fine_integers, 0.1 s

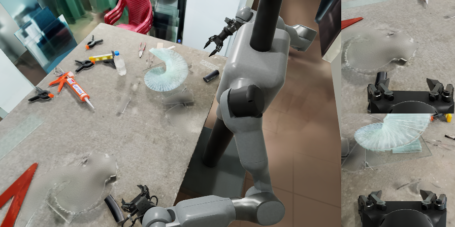R 256 -455 162, 51 43 -75, 66 -75 2, 84. L 302 548 157, 65 -27 -71, -41 -91 -3, 81. Camera 67 662 1097, 20 -50 -84, -93 -38 0
25561,-45474,16243,-25568,-9810,-9873,8373,30160,54820,15712,27296,-6070,11240,8115

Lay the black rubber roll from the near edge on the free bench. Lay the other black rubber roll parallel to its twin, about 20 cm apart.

24765,-45435,15423,-25536,-10272,-9386,8334,30204,56073,14847,27325,-6143,10948,7992
